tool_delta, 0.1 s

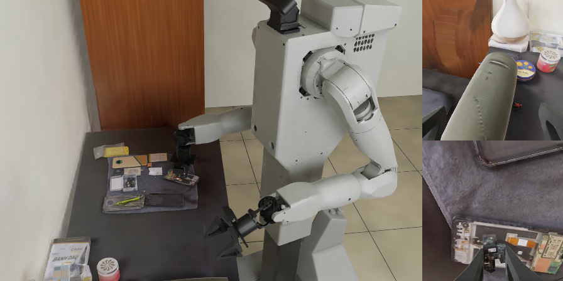R -116 1252 1569, 1 100 0, -98 1 21, 20. L 6 1061 976, -85 38 -37, -39 1 92, 89. Base. Camera 1306, 0 56 83, 100 0 0

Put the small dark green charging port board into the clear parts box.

R504523498502500495495 L500500500500500500500 B500500500
